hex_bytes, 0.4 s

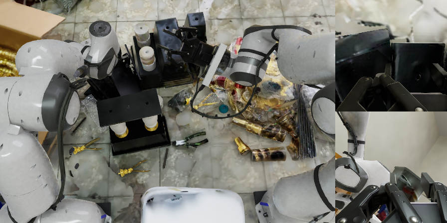R -26 762 538, -91 -37 19, 39 -58 72, 45. L -234 1092 601, -3 100 9, 87 -2 49, 66. Camera 1134, -2 93 36, 100 2 0

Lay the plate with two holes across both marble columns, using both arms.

8008008008008008007D17FB8098137FA7F77F4246
